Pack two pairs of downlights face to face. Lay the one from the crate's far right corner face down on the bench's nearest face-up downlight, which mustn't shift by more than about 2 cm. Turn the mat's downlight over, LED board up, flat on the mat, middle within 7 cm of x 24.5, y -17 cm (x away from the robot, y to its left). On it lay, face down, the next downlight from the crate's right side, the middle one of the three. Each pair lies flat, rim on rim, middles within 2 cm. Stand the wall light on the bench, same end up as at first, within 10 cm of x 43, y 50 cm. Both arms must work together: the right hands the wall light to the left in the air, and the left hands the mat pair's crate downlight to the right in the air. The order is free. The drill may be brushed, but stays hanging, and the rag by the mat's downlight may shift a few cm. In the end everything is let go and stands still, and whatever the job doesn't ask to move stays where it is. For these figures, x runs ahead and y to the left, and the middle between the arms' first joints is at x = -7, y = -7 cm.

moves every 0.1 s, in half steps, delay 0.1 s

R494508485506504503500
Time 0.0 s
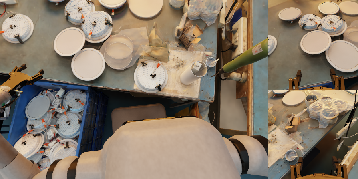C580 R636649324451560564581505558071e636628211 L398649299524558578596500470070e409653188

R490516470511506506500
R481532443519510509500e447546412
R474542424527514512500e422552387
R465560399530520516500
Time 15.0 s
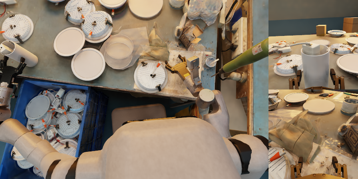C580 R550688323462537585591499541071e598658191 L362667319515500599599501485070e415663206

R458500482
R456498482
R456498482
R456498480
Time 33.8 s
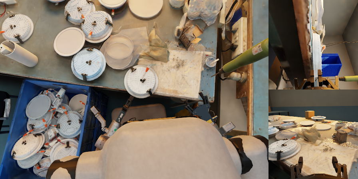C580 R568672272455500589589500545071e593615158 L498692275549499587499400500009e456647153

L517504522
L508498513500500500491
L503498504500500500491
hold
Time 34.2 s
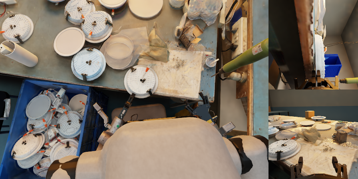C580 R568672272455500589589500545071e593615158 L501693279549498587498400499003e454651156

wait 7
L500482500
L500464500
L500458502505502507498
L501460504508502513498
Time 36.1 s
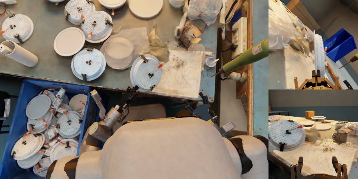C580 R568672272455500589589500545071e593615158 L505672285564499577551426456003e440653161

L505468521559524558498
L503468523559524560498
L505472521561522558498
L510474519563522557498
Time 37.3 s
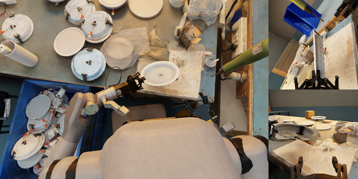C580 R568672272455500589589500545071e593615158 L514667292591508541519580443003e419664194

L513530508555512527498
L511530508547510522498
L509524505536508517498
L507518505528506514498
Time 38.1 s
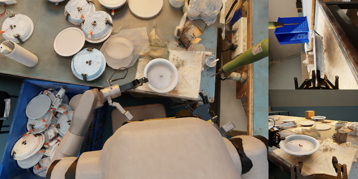C580 R568672272455500589589500545071e593615158 L518678293593514535486599496003e424668199

L498514500498500498540
L494504499498500498540
L492502499498500500533
L490504499498500500513
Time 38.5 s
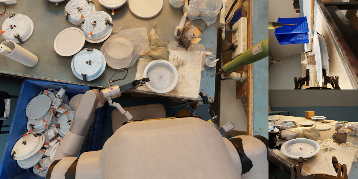C580 R568672272455500589589500545071e593615158 L517680293593513535487599496035e424668199

L490504499
L492504499
L494504501
L496502501
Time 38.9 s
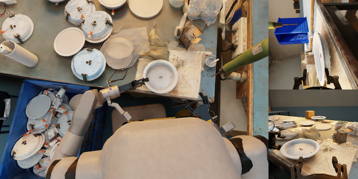C580 R568672272455500589589500545071e593615158 L516681293593513534487599496043e423667198

L498502502
L498504502
L498502502
L498502502
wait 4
L483498494
L465496487
L446494479498498500500
L433494471492496497500
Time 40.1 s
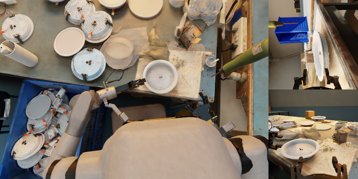C580 R568672272455500589589500545071e593615158 L511680291593513535488599495043e420665196

L428500466479492493469
L430506465467488488469e449440457
L419510457456484482479e444422450
L408514450446482479495
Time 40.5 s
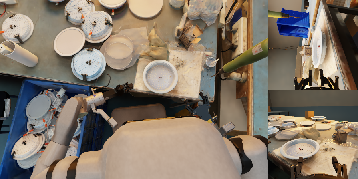C580 R568672272455500589589500545071e593615158 L497679285591511540498597476015e411654187

L394520444436478477500
L389522439432476477500
L388524435430478477500
L388524433431478475500
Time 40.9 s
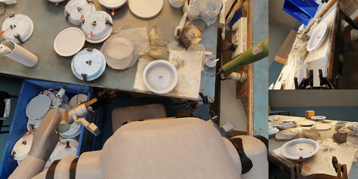C580 R568672272455500589589500545071e593615158 L475680276586513550524576439013e399631180

L388530431431476475500
L388532429431474473500
L390536429433470471500e517446462
L390542429435468471500e544486427
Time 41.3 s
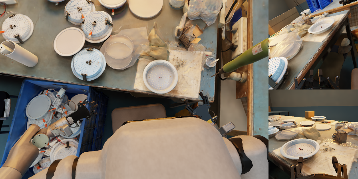C580 R568672272455500589589500545071e593615158 L452684264580521557550531419013e395610178

L390540435441460470500
L389540439446456469500
L394546434444456468500e548504444
L394546434443454470500e547506450
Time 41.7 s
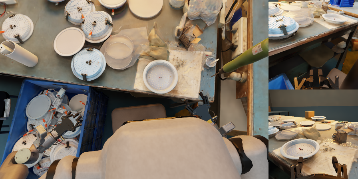C580 R568672272455500589589500545071e593615158 L433691252570528565570489430013e401608167

L393542441447452471500
L393542437445454471500
L396546432444456468500e516506486
L394544436446456469500
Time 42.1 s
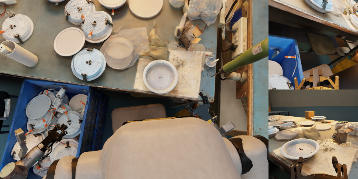C580 R568672272455500589589500545071e593615158 L412700239556543571580449468013e408608160

L393542439447454471500
L395544438445456471500e491518509
L403544437447460471500e492530511
L406536451455460474500
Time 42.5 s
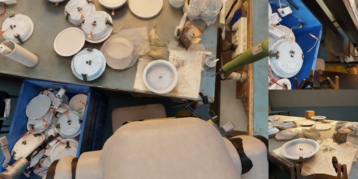C580 R568672272455500589589500545071e593615158 L391710225545560566567428519013e407609161

L422536462462468479500
L440542466466476483500e480538530
L464554483477484489500e488556527
L477564503489488492500
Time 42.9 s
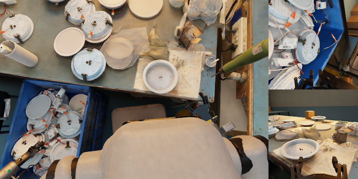C580 R568672272455500589589500545071e593615158 L375719215541572557545430556013e403617167

L496582512495494495500
L508590519
L513590526
L513586526
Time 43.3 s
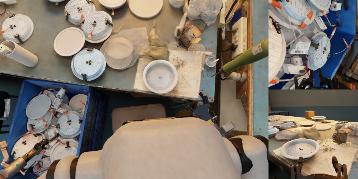C580 R568672272455500589589500545071e593615158 L374735216540573555541432561013e402630174

L509566523
L508548519
L502524512
L503508508
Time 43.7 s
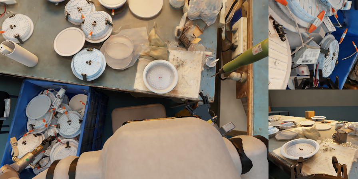C580 R568672272455500589589500545071e593615158 L375746219540573556541432561013e403642182

hold
hold
hold
L509514507
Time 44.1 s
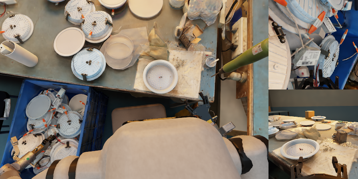C580 R568672272455500589589500545071e593615158 L375747220540573556541431561013e404643183

L517528512
L522534517
L524534519
L520524519
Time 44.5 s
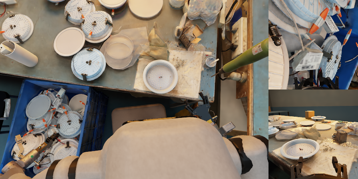C580 R568672272455500589589500545071e593615158 L378752222540573556541432561013e405646184

L516514516
L512500514504502499500
L511490510504500497500
L513480512505500495500
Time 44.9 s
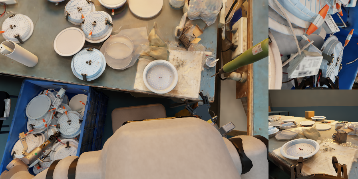C580 R568672272455500589589500545071e593615158 L381754224540573556541431560012e406647185

L514470514507500493500
L517462520509500491500
L519458523510500489500
L521460525509502491500
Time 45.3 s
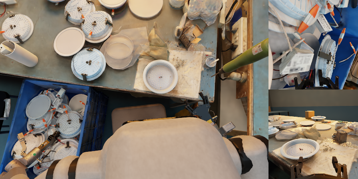C580 R568672272455500589589500545071e593615158 L382748226543569559537427558012e405644181

L521462525509502491500
L516478516507502495489
L511492510504502497489
L507498507502500498494e494494503
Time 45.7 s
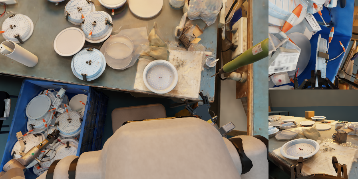C580 R568672272455500589589500545071e593615158 L385743229545564562534424555006e405641178

L504500503e494494501
L504500501
hold
hold
